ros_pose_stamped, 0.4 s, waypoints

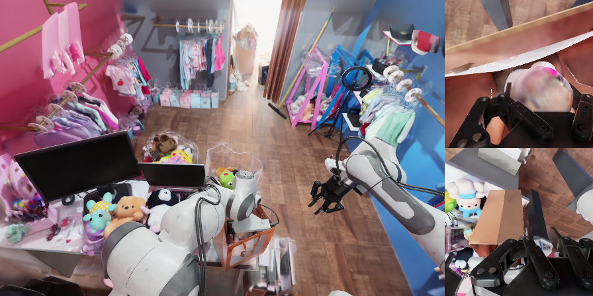R 392 -265 375, -23 41 -88, -88 -48 0, 32. L 337 -3 181, -26 -6 -96, -18 98 -2, 80. Camera -89 80 1163, 70 4 -71, 8 -100 2
right_pose: {position: {x: 0.3925, y: -0.2654, z: 0.3755}, orientation: {x: -0.834, y: 0.495, z: 0.211, w: 0.123}}
right_gripper: {position: 0.0323}
left_pose: {position: {x: 0.3366, y: -0.0028, z: 0.1814}, orientation: {x: 0.086, y: -0.987, z: 0.021, w: 0.134}}
left_gripper: {position: 0.0804}

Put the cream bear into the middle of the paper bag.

right_pose: {position: {x: 0.3921, y: -0.2655, z: 0.3754}, orientation: {x: -0.835, y: 0.494, z: 0.208, w: 0.126}}
right_gripper: {position: 0.0313}
left_pose: {position: {x: 0.3345, y: -0.0010, z: 0.1594}, orientation: {x: 0.076, y: -0.989, z: 0.031, w: 0.126}}
left_gripper: {position: 0.0414}
